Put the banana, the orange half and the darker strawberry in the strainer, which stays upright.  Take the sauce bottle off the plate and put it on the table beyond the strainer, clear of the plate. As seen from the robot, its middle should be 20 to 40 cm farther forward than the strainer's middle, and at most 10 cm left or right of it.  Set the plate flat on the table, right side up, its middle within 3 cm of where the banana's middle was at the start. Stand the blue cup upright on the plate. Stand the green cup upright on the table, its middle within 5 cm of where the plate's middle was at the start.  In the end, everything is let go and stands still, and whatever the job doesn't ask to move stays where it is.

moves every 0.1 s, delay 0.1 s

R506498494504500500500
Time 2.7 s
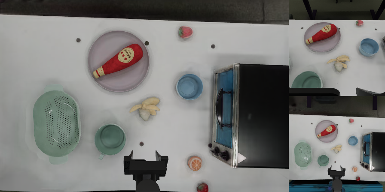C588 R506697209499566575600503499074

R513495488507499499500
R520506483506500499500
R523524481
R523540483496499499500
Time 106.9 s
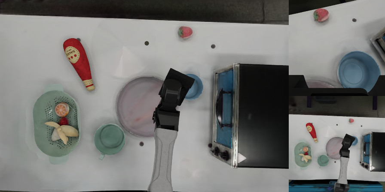C588 R539743263535575556589491456044

R507480510507500498500
R507480510507500498500
R507481510506500498500
R507481510506500498500
R506482509506500498500
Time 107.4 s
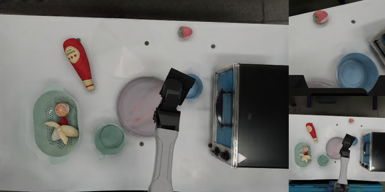C588 R540741264535574557589491456044

R503488506504500499500
R501492502
R499493501
R499494501
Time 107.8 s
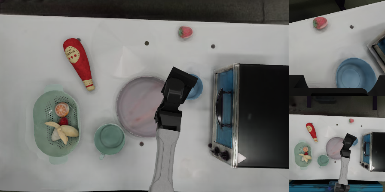C588 R541740265536572559589491456044

R499494501
R499494501
R499494501
R499494501
R499494501
R499494501
R499495500
R500496500
R499497500
hold
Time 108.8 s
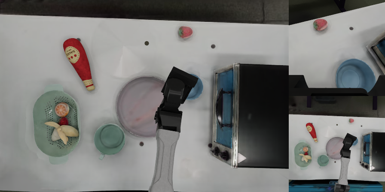C588 R541738265536572559589492456044

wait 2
R499502499
hold
R502506504
R505510509
R508516514
R511531515498499500500
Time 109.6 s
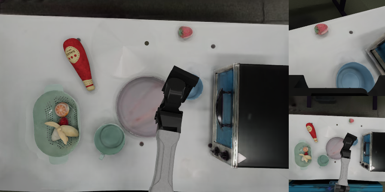C588 R541732269537567564589493455044

R512552511494499501500
R511567506491499502500
R508563501490499502500
R505554501493499502500
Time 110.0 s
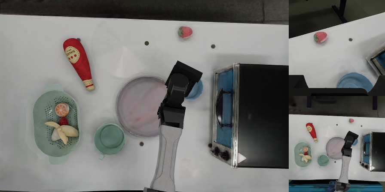C588 R545739273538568563589492455044

R504543503495499502500
R504539504497499501500
R504539503496499501500
R503543500495499502500
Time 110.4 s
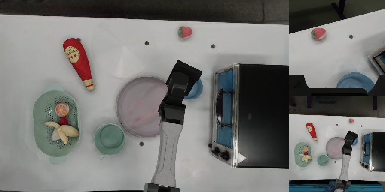C588 R546740274538567564589492455044

R503546498494499502500
R503548498494499502500
R502546497494499502500
R502546496494499502500
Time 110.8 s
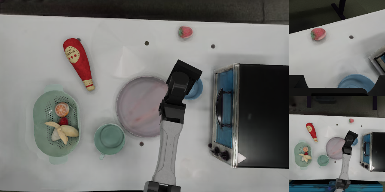C588 R546742275539567564589492454044

R501546495493499502500
R501546494493499503500
R500547492492499503500
R500546492492499503500
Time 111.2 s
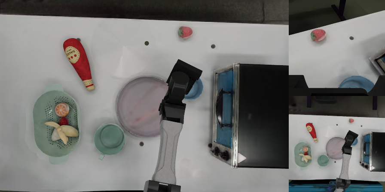C588 R546742275539566564589492454044

R500546492492499503500
R500546492492499503500
R500543492492499502500
R499532492493499502500
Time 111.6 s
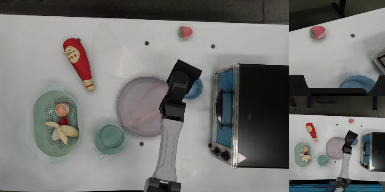C588 R547750275538569562589492455044

R499517494496499501500
R498504497
R499498499
R500497500
